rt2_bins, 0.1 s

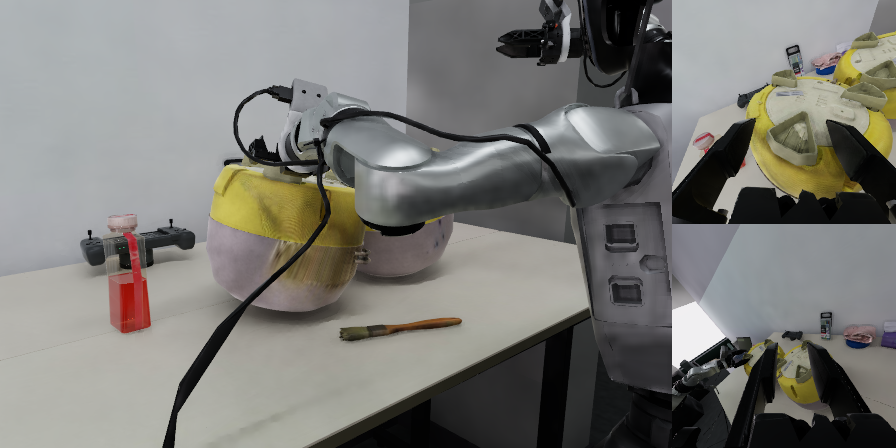R 353 -245 419, 78 62 -1, 57 -72 -39, 29. L 405 195 236, 90 -34 -28, -40 -89 -22, 77. Camera -239 652 319, 74 -64 -21, -65 -76 0

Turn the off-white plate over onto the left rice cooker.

0 128 128 128 128 128 128 161 124 127 138 128 128 128 11
